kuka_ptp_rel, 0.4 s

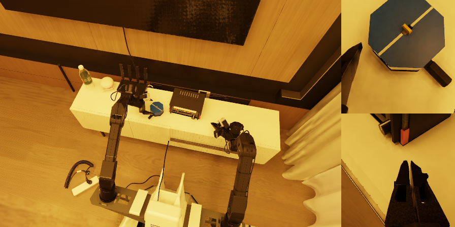R joints 7 113 -56 -53 38 -22, 487 -164 89, 60 71 -38, 76 -65 -1, 0. L joints 7 128 -121 35 -52 66, 533 258 63, 29 -73 -62, -93 -36 -1, 100. Camera -202 -51 1320, 49 12 -86, 24 -97 1

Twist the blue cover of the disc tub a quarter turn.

L: PTP_REL {A1 0.20, A2 1.06, A3 -2.28, A4 1.53, A5 -0.15, A6 0.30}
L: GRIP(101.0)
